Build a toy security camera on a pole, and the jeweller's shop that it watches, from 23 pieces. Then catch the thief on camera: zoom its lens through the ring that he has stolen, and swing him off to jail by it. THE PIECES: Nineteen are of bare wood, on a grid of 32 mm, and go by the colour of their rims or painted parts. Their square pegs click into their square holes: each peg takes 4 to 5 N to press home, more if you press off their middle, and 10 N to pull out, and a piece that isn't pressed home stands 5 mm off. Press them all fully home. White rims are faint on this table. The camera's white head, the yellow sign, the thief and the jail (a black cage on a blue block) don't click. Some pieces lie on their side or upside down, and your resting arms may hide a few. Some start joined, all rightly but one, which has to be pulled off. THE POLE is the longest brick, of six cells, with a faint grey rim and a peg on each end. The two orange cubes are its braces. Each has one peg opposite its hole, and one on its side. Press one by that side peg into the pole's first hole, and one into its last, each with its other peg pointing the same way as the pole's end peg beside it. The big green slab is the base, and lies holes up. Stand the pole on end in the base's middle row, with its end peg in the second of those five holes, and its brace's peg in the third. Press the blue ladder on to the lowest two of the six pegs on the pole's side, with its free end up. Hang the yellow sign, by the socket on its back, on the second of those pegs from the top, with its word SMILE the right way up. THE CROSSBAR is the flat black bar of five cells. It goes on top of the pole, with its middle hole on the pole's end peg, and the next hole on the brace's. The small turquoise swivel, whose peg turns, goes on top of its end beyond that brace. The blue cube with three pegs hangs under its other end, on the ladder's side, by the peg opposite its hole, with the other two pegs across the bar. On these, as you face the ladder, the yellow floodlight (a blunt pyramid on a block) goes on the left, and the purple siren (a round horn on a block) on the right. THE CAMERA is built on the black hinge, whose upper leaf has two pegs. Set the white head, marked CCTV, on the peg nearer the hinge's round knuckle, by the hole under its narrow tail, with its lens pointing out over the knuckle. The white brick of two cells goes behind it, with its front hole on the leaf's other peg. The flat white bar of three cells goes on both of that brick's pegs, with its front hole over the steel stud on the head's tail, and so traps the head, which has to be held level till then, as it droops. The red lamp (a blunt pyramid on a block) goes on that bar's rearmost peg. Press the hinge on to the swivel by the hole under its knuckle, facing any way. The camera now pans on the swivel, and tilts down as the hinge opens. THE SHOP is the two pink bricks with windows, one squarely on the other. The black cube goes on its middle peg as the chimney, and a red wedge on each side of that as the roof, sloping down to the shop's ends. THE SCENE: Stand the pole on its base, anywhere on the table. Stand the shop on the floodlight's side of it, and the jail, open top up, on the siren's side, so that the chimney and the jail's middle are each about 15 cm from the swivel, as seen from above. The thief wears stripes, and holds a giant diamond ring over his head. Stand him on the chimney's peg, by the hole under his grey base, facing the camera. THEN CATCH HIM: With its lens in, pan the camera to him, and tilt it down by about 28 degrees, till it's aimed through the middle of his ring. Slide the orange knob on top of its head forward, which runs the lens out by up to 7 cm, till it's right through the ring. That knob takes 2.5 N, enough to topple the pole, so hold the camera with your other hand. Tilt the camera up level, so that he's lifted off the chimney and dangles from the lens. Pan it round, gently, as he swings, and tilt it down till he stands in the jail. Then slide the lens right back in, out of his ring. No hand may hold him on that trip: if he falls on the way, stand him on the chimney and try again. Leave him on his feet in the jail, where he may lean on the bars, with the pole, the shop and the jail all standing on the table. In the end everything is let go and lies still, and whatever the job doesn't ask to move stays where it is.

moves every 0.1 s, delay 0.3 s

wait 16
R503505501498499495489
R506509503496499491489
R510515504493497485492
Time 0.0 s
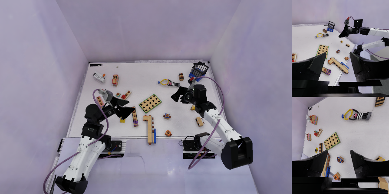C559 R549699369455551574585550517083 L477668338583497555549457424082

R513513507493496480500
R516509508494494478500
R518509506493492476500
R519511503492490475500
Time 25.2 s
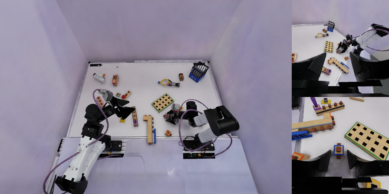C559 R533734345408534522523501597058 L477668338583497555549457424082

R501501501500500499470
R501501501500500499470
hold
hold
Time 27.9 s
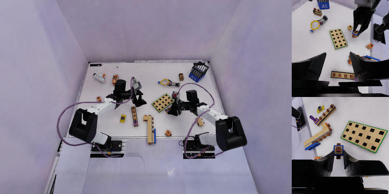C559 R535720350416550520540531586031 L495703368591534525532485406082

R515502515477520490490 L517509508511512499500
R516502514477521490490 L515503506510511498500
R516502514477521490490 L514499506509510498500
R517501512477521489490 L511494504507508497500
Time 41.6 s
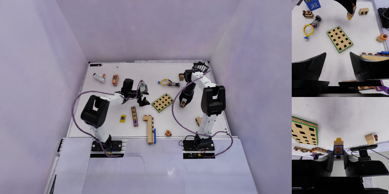C559 R562719361490596474589497454031 L503715373593536511512499401082

R500497520530487487490
R499493524532488488490
R498491526533488489490
R497488527533489489490
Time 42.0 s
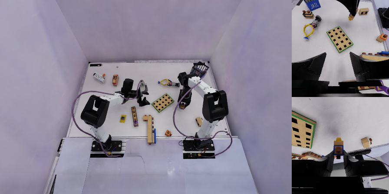C559 R562721359507599492594491468031 L503715373593536511512499401082

R496487527534490490490
R495486529535491490490
R494489528536492491490
R493490529537493492490
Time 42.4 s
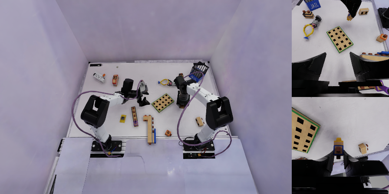C559 R562722360517597516596487477031 L503715373593536511512499401082

R492491527538495494490
R491488527539496495490
R491484526541497497490
R490479525542498499490
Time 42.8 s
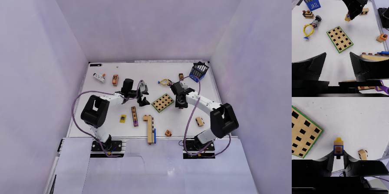C559 R561724361523588540597483482031 L503715373593536511512499401082

R492476521542500502490
R493472518542501503490
R495472514540503505490
R496472511538504506490
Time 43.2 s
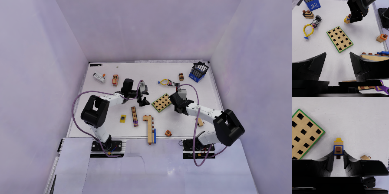C559 R561728361525573564597482483031 L503715373593536511512499401082

R495478512532504507490
R495484513527504507490
R493490515521504507490
R492495514517503505490
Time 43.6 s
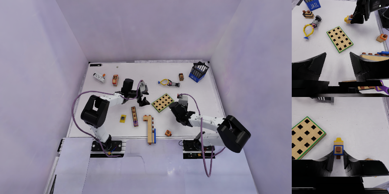C559 R561729360524553581597487480031 L503715373593536511512499401082

R492492513513502505490
R492492512512501505490
R492491511511501505490
R494493509509501503490
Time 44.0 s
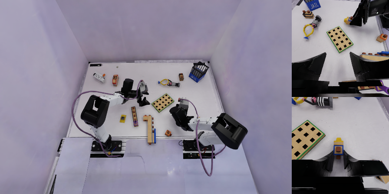C559 R562732360525544586597492477031 L503715373593536511512499401082

R496494507508501502490
R496497505506500501490
R497498504505500501490
R497500502504499500490
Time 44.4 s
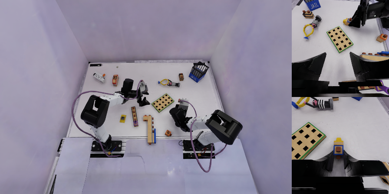C559 R561733362524540588597496475031 L503715373593536511512499401082

R498501501
R498503500
R498506500
R498505499
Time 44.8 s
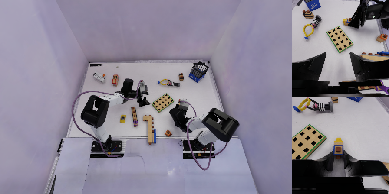C559 R561734363525537590596499474031 L503715373593536511512499401082

R498505498499497498490
R498505497497497498490
R498505497497497498490
R498506496497497497490
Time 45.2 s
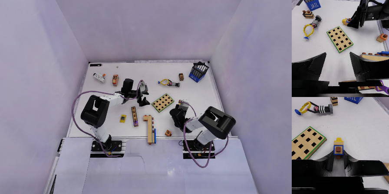C559 R561734364526534590596501472031 L503715373593536511512499401082

R498506496497497497490
R498505497497497497490
R498506497497497497490
R498505497497497497540 L497501505496497501489
R498505497497497498540 L495501510492494502489
R498504496496497497537 L491501516487489504492
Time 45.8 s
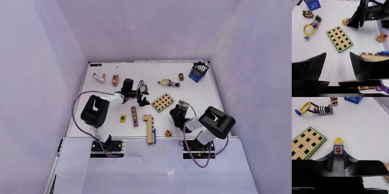C559 R561734364526534591596501472031 L503715373593536511512499401082

R499502495496497496500 L488504520482485506500
R500501495495497496500 L482509522478481508500
R500498495495497495500 L477514524475479509500
R499496495495497496500 L474518523473477509500
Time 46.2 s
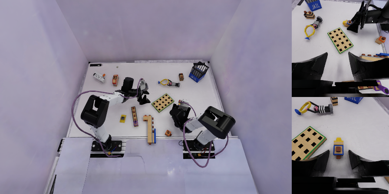C559 R561734364526534591596500473070 L504713374593536511513496401072

R497493497496497496500 L474519521472477510500
R496488499497497497500 L473518519472476509500
R494484501498497498500 L473517518472476509500
R492475503 L472516517473476509500
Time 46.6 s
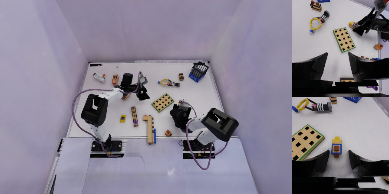C559 R562734362526536589596497473070 L501711382588543519530480407072

R489467506502498502500 L471516516473476509500
R488462508503498503500 L470515515473475509500
R489463507504498503500 L469514514474475509500
R491467505503498503500 L468513512474475509500
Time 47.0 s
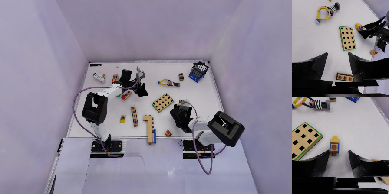C559 R564731361527539588596493474070 L496711387582552525548464420072

R491469504503498502500 L468513511474475509500
R491475505503498502500 L467513509475474508500
R491480505503498502500 L467513508475474508500
R491485505503498502500 L466512506475474508500
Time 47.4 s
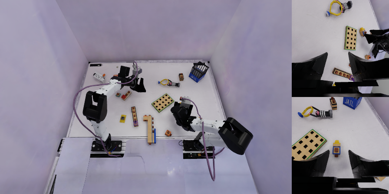C559 R563724361526537589596495474070 L490709391573561529564453439072

R491485505503498503500 L466511507475474509500
R490484506504498503500 L466512506476474509500
R490484506504498503500 L465514504476473509500
R489483507504498504500 L464518501476473509500
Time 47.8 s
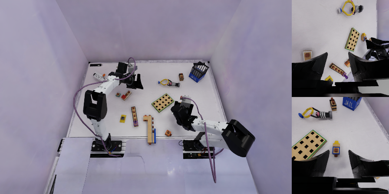C559 R563722361527538589596494474070 L483708394564570531576447463072

R489483507504498504500 L464520501476473509500
R489483507505498504500 L463521501477473509500
R488482508505498504500 L463521501478473509500
R488482508505498504500 L463520500478472510500
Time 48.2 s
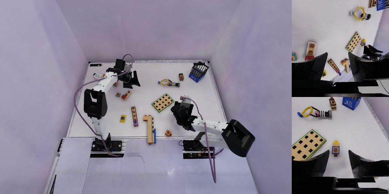C559 R563722361527539588596493474070 L477708396554579531584447490072

R488482508505498505500 L463519500479472510500
R488482508505498505500 L462518499479472510500
R488482508505498505500 L461518497479472510500
R488482508505498504500 L460518496479472510500
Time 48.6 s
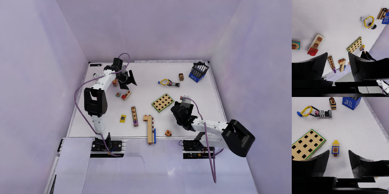C559 R563722361527539588596493474070 L470709397544585528586451514072

R488482508505498504500 L460518495480472511500
R489484507505498504500 L460517493480472511500
R491487505504498503500 L460517492480472512500
R491487505504498503500 L460516491480472512500
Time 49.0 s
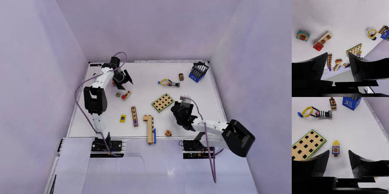C559 R563722361527538588596494474070 L462711399531592524581461543072

R492487505504498503500 L459516490481472512500
R492487505504498503500 L460516488481474512500
R492488505504498503500 L461515487482475512500
R492488505503498503500 L463514487483477512500
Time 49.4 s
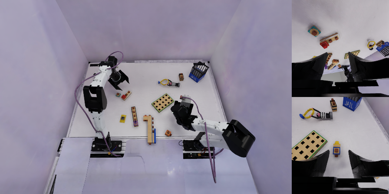C559 R562721361526538589596494474070 L455712399522596519572471563072

R492489505503498503500 L465514486484479512500
R492489505503498503500 L468521486485481511500
R492489505503498502500 L471526487486484510500
R492489505503499502500 L475525488488487509500
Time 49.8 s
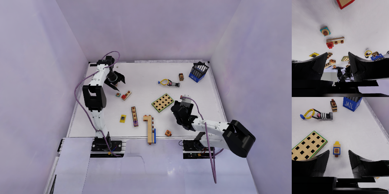C559 R562721361526538589596495474070 L447713398511599511557485581072

R493488505503499502500 L479527488489491508500
R493488505503499502500 L482528488490493507500
R493489504503499502500 L484530487490495506500
R493489504503499502500 L484531487491496505500
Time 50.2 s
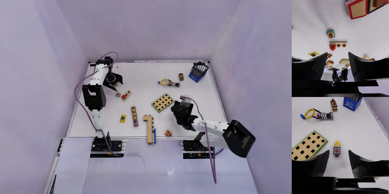C559 R562721361526538589596495474070 L443714398506600507548491587072

R493489504503499502500 L484528488491496505500
R493489504503499502500 L484527489492496505500
R493489504503499502500 L484526490493496505500
R493489504503499502500 L485528489492497505500
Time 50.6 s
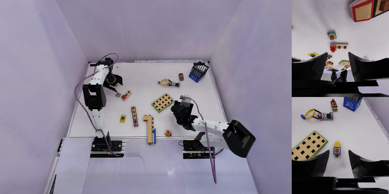C559 R562721362526538589596495474070 L442718397505600505545493589072

R493489504503499502500 L485526488492497505500
R493489504503499502500 L485522489493497505500
R494490504503499502500 L485521489492497505500
R496493503503499501500 L485519488492497505500
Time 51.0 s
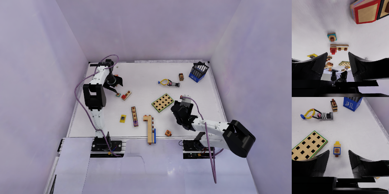C559 R562721362526538589596495474070 L442720397505600505545494589072

R499496502 L485517488492497505500
R499497501 L485517488492497505500
R499497501 L485517488492497505500
R499497502 L485517488492497505500
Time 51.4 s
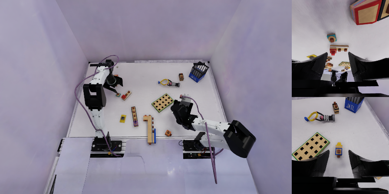C559 R560719362524537590597497475070 L442721397505600505545493589072

R500497502 L485517488492497505500
R500497502 L486516489492497505500
R500498502 L490513490494498504500
R500498502 L495507493496499502500
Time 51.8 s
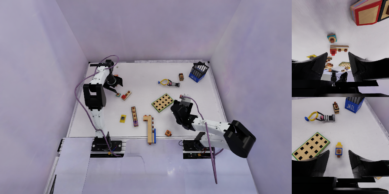C559 R560719362524537590597497475070 L441722397504600504545494589072

R500497502 L499501494
R500498502 L500499497
R500498501 L500499497
R500498501 L500499497
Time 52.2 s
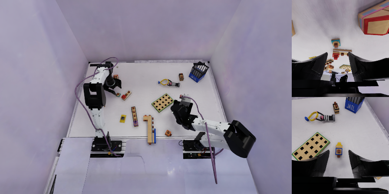C559 R560719362524537590597497475070 L438726396501600500543500590072

R500498501 L500499497
R500498501 L500499497
R500498502 L500499497
R500498501 L500499497
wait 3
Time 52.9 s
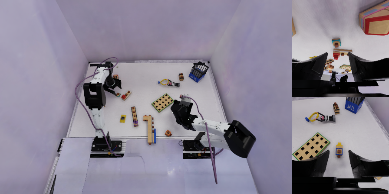C559 R560718363524536590597498476070 L438726395500600499543501590072

L500505498500497500500
L499510498500493500500
L499516498501492500500
R502501500 L498515503503492500500
R502502499 L498512507504493500500
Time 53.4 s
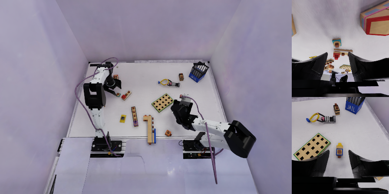C559 R560718363523536590597498476070 L438727394500600498542502591072

R502502499 L498504510506495500500
R503502499 L498503510505497500500
R503502499 L498504507504498500500
R503503499 L498505506504499500500
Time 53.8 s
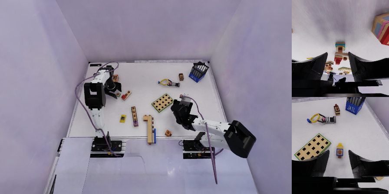C559 R560717363523535591597499476070 L438732392500600494536505593072

R503503499 L498506505503499500500
R503503499 L499507505503499500500
R503503499 L499506506503499500500
R503503498 L499506505
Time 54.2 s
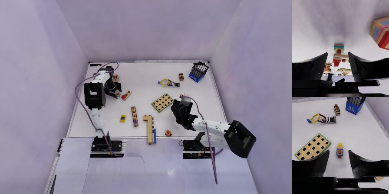C559 R559717363523535591597499476070 L438734393500600496534503594072

R503503498 L499504504
R503503498 L499503504
R503503498 L499502503
R503503498 L499501503
